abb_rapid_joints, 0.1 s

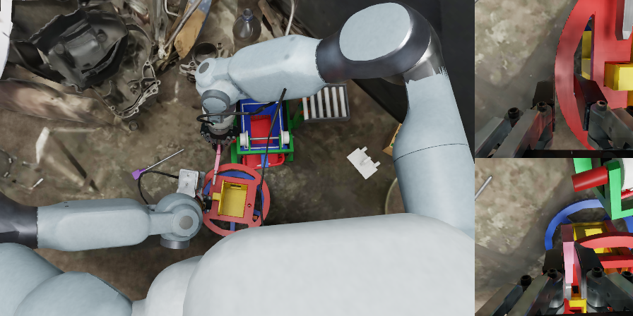R joints 23 91 -102 73 -162 -12 49, 353 76 184, -26 7 -96, -24 -97 0, 10. L joints 15 -38 81 -121 -103 6 -61, 238 141 147, 25 -6 -97, -23 -97 0, 17. Camera 104 48 1194, 22 -2 -98, -9 -100 0
T_ROB_R: MoveAbsJ [23.4,91.5,-102.1,73.2,-162.1,-11.8,48.7], vmax, fine, tool0;
T_ROB_R: g_MoveTo 9.9;
T_ROB_L: MoveAbsJ [15.3,-37.7,80.9,-120.5,-102.9,6.1,-60.6], vmax, fine, tool0;
T_ROB_L: g_MoveTo 16.8;

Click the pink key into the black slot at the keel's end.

T_ROB_R: MoveAbsJ [22.5,91.2,-102.2,73.3,-162.9,-11.3,48.0], vmax, fine, tool0;
T_ROB_R: g_MoveTo 0.0;
T_ROB_L: g_MoveTo 0.0;
